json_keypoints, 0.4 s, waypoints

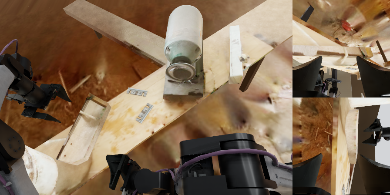R 192 161 15, 42 86 -27, 29 15 95, 86. L 429 313 74, -5 -8 -100, 88 -48 0, 85. Camera 14 -8 670, 52 1 -85, -24 -96 -15
{"right": {"points": [141.3, 57.0, 47.3, 176.9, 152.7, -35.3, 207.6, 168.9, 65.4]}, "left": {"points": [435.0, 323.0, 193.7, 474.9, 287.7, 74.0, 383.0, 337.9, 74.4]}}

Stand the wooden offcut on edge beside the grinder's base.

{"right": {"points": [138.9, 65.3, 49.3, 169.9, 164.5, -31.1, 201.5, 178.9, 70.1]}, "left": {"points": [421.1, 312.5, 158.8, 458.7, 275.4, 38.9, 368.8, 330.6, 40.0]}}
